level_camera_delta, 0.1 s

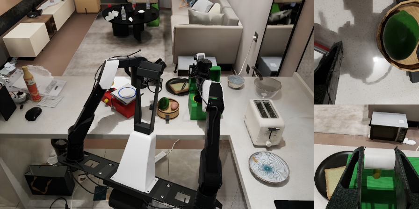R 221 728 1246, -1 13 99, 100 0 1, 26. L -20 808 1153, 16 82 55, 96 0 -28, 67. Camera 1003, -1 63 77, 100 1 0

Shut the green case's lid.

R501497473494500499474 L500500500500500500501
